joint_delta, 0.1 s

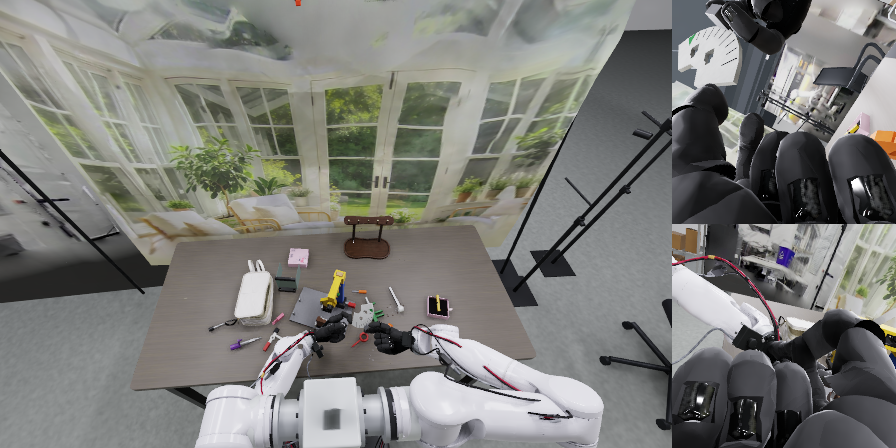R joints -25 7 -15 -131 117 23 10, 276 -125 281, 48 80 36, 15 -48 86, 19, tips -14 -135 205, -4 -156 196, -10 -118 108, 4 -116 106, 15 -113 97. L joints 99 -79 -67 -87 -31 1 -43, 324 -60 210, -10 -59 80, 51 -72 -47, 22, tips -13 142 197, -3 159 184, -8 128 111, 4 125 96, 20 119 86. Camera -103 -8 1268, 65 -3 -76, -5 -100 -1

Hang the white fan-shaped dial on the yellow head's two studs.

R500500500500500500500481t500500500i500500500m500500500r500500500l500500500 L526489508458502519533499t500500500m500500500
